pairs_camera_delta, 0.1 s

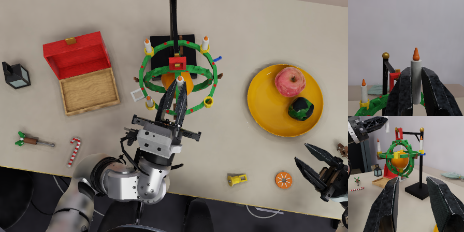R 245 72 617, -76 -64 -11, 62 -76 19, 30. L 8 -48 541, 28 -96 -11, 95 29 -15, 10. Camera 828, 0 -24 -97

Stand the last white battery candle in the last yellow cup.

R: position x=+0 y=+0 z=+0 rotation rx=+0.1 ry=-0.1 rz=+0.0 | L: position x=+25 y=+6 z=+9 rotation rx=+1.6 ry=-1.8 rz=-4.2 grip=-10
